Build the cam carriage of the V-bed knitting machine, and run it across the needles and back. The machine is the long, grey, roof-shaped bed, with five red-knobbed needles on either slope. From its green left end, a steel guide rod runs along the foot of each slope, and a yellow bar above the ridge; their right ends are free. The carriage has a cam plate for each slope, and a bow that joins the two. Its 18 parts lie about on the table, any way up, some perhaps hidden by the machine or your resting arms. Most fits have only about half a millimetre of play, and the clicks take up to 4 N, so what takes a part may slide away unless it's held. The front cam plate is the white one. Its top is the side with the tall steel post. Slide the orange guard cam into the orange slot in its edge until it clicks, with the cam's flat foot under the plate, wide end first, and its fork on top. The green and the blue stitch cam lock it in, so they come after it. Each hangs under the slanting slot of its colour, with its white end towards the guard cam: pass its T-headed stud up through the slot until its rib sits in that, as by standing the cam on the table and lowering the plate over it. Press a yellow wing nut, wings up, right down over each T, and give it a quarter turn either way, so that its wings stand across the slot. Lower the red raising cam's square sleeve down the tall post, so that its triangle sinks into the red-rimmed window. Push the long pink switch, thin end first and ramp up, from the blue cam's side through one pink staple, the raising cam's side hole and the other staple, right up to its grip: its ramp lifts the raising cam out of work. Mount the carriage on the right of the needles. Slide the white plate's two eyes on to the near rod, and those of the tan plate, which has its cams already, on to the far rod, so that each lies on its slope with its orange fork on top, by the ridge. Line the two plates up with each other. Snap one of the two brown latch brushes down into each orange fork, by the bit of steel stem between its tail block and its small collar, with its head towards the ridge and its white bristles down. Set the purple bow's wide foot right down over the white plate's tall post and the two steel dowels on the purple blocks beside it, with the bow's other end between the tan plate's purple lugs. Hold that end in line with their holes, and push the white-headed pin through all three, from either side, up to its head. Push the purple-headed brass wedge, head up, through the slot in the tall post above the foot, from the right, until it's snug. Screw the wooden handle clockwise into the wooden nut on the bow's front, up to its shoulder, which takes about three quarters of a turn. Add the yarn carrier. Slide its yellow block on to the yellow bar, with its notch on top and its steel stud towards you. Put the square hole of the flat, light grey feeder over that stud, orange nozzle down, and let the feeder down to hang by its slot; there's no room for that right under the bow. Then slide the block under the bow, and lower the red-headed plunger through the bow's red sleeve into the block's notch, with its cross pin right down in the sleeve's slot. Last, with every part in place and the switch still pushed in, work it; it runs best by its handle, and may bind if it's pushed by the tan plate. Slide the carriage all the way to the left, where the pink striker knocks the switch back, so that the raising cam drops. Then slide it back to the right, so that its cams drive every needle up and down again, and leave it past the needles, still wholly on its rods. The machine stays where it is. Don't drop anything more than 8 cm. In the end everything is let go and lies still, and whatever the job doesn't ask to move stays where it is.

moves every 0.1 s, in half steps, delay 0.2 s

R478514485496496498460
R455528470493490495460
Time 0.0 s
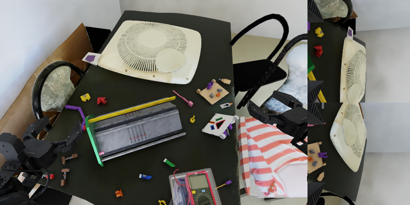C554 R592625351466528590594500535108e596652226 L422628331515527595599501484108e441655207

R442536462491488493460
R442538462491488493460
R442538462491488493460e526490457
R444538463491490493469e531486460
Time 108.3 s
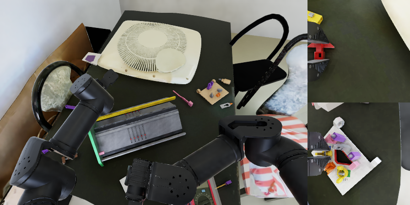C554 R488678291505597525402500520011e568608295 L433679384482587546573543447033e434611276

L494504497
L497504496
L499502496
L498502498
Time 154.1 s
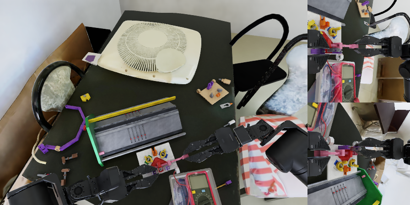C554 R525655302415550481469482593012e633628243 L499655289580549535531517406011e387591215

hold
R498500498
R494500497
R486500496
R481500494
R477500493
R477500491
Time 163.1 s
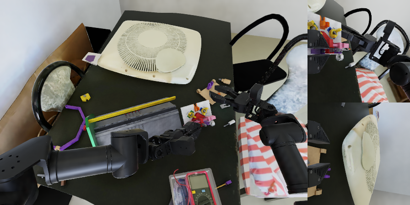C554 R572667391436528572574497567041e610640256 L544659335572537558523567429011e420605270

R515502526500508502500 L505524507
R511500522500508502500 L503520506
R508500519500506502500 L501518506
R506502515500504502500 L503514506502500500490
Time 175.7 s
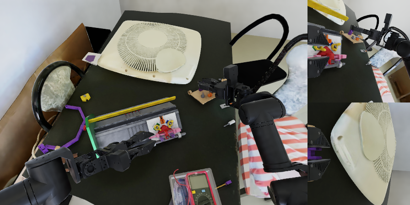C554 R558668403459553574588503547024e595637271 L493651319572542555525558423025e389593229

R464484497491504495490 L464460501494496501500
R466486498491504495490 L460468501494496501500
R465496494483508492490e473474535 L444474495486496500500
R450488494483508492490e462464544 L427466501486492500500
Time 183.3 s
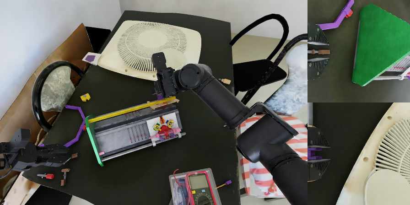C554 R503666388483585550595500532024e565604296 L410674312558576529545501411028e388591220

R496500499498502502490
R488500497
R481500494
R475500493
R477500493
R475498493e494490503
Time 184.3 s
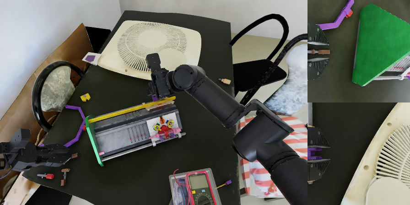C554 R497666386483585550595500531024e562602296 L410674312558576529545501411028e388591220

R481498492508500501490
R481498490508498503490
R485498492505498505490e522510501
R493500495e518500502
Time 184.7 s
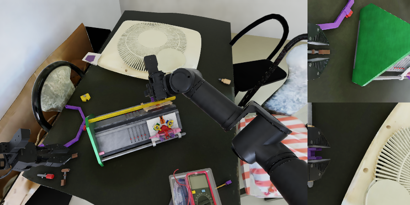C554 R494666385483583553595500531024e563604295 L410674312558576529545501411028e388591220

hold
hold
hold
hold
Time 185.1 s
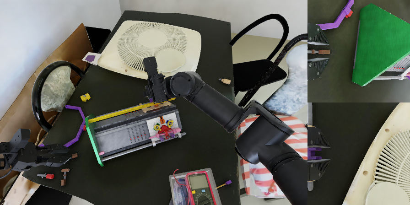C554 R493666384482582554595501531024e565604296 L410674312558576529545501411028e388591220

R500498500500500500514
R500498502500500500513
R500500502500500500511
R502502500500500500505
hold
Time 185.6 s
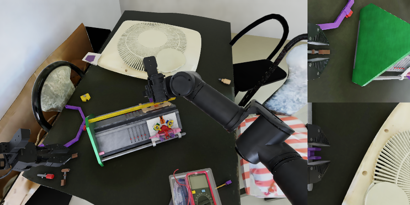C554 R493665385482582554595501531035e565604296 L410674312558576529545501411028e388591220

hold
R502504498
R502504500
hold
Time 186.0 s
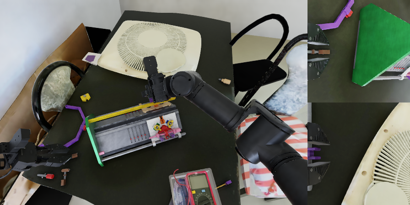C554 R493666385482582554595501531036e565604296 L410674312558576529545501411028e388592220

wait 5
L510510503498502500500
L515520508
L515522506498502498500
L512518503
L510516503
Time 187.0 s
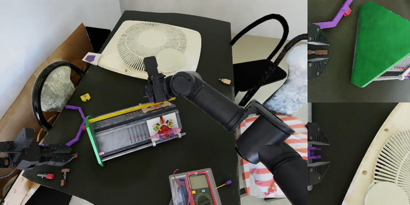C554 R493666385482582554595501531036e565604296 L412677313559576528544500410028e388592222

L510512503
L508512503
L508512503
L508512503
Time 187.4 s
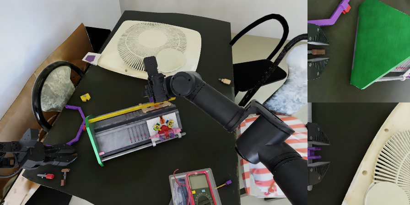C554 R493666385482582554595501531036e565604296 L414680314559576528544499410028e389594224

L506508501
L504504501
hold
hold
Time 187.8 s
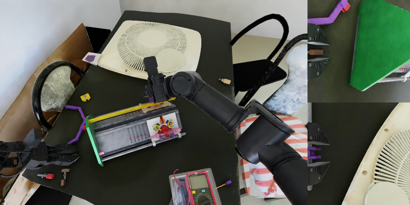C554 R493666385482582554595501531036e565604296 L415681315559576528544499410028e389594225

hold
L500502498500500500472
L500502498500500502472
L500502498500500502480
L496500498500500500492
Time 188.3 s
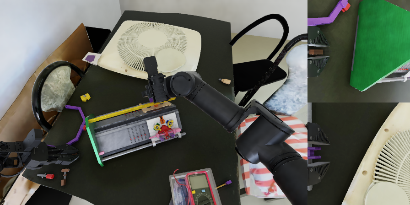C554 R493666385482582554595501531036e565604296 L416681315559576528543500410009e389594225

L494500497500500500492
L496502498500500500492
hold
hold
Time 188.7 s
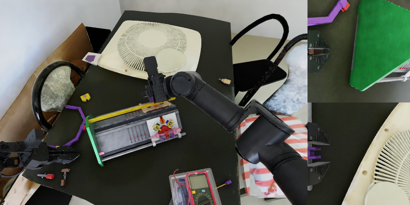C554 R493666385482582554595501531036e565604296 L416681314559576528543500410010e389594224

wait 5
R503484488 L498482498
R507470479 L498462498
R506466481 L505444525504496499492
R506472487 L514440548509492495492
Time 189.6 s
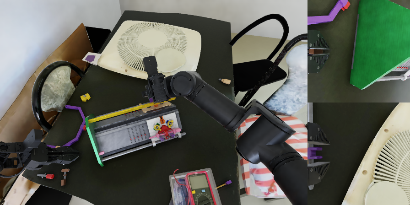C554 R494662382482582554595500531036e566605296 L415679313559576527543499410010e388593224

R505472489 L519440557511490495492
R512482503501500504500 L517442555511488495492
R520490519505500509500e537494507 L519438555511488493492
R527494526505502509500e544494506 L515440554509490495492
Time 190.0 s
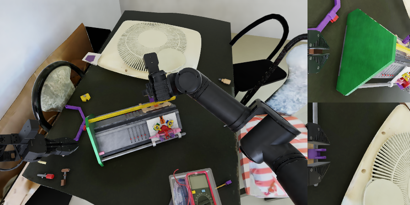C554 R494657381480582554595501532036e570605296 L418668323559572536550502413010e388591223

R522496517 L510460535506494497492
R525502527507498509500 L513458538506494497492
R535508543512496518500 L515452544507490495492
R558516554514498518500 L519438557511488493492
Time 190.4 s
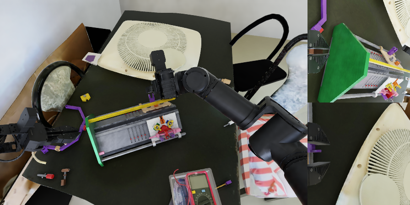C554 R498656387473577558594508533036e578605296 L420659332558569543556504417010e388590224

R537514529507500511500 L514460536506494497492
R533508522507496509500 L514460534504494497492
R535498527512490514500 L515450544507490495492
R558504536516492514500 L517436555509488493492
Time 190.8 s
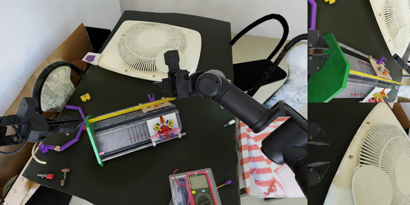C554 R505657394463569562591515538036e588608294 L422651340557565550562505422010e388589226

R538508519509496507500 L514458534506494497492
R533506508507494505500 L514458536506492497492
R531494508513488510500 L512450546507488495492
R553498513515488510500 L520436553507488493492
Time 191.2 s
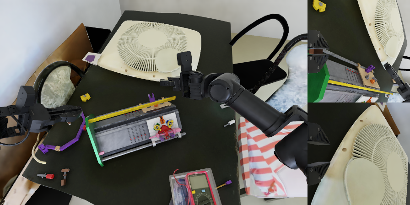C554 R512656398454560566588518545036e597610292 L424642348555561557568506427010e389588229

R534504504507492505500 L512458534505494495492
R529502498508490503500 L512458534505492495492e504508515
R527494491513484506500 L510452546505486495492e506506519
R545498492513484506500 L519438555507486493492
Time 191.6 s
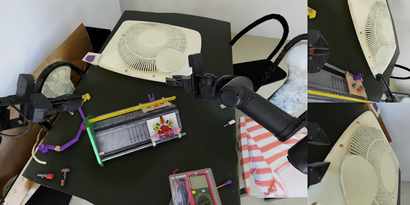C554 R516655399446553565583519553036e605611289 L426636355553558562573506432010e390588232

R529504492508490503500 L514460532505492495492
R526502485506490503500 L510458534505492495492
R522496472510482503500 L511452544505486495492
R538500473512480502500 L517438555507484493492
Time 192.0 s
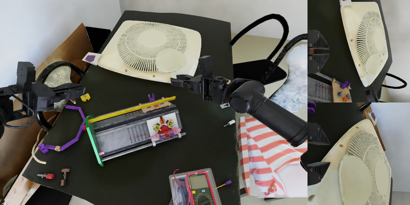C554 R522654396437545563575517564036e613611285 L428626364550553568579504439010e391588236

R525504481506488501500 L514458534504492497492
R521504476506488501500 L512460534503490494492
R517498462508482501500 L510452546503484492492
R532504458508480499500 L519440555503482492492
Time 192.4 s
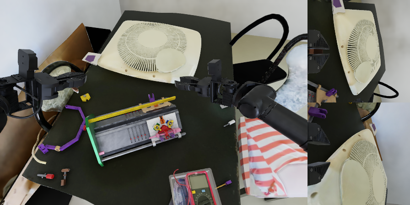C554 R526653392430541558568514572036e619611281 L430620371546551573584502446010e393587240

R522504472506488499500e521506478 L514458534503490494492
R520506468504488499500e521506478 L514460534503488494492
R516502450504480499500 L512456548499480492492
R527502447506478499500 L527446556499480490492e530502550
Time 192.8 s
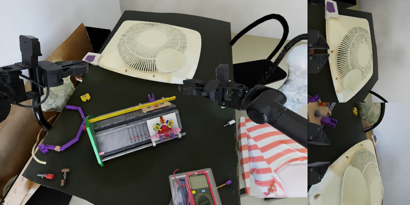C554 R529653384423539551559510580036e624610277 L432612380539548579590499456010e396586247

R528506441506476497500 L525450556499478490492e532504552
R527512433506474497500 L528460552498476488492
R526510439504478497500 L528468546495480489492
R526514437503480494500 L529474538493480491492
